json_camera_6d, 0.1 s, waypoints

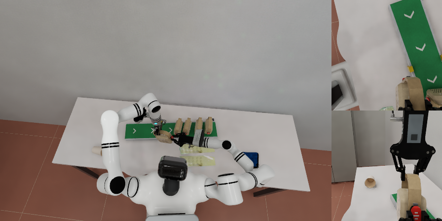R 50 170 1195, -86 -6 50, 32 -84 44, 17. L -39 130 1184, 6 50 86, 32 -83 46, 22. Camera 1398, -2 -49 -87
{"right": {"position": [0.050, 0.170, 1.195], "rotation": [-0.395, -0.541, -0.743, 0.319, -0.839, 0.442], "gripper": 0.017}, "left": {"position": [-0.039, 0.130, 1.184], "rotation": [-0.945, -0.251, 0.210, 0.322, -0.829, 0.457], "gripper": 0.022}}

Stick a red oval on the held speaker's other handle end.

{"right": {"position": [0.046, 0.170, 1.197], "rotation": [-0.395, -0.541, -0.742, 0.319, -0.838, 0.442], "gripper": 0.010}, "left": {"position": [-0.039, 0.129, 1.184], "rotation": [-0.942, -0.252, 0.220, 0.328, -0.831, 0.450], "gripper": 0.000}}
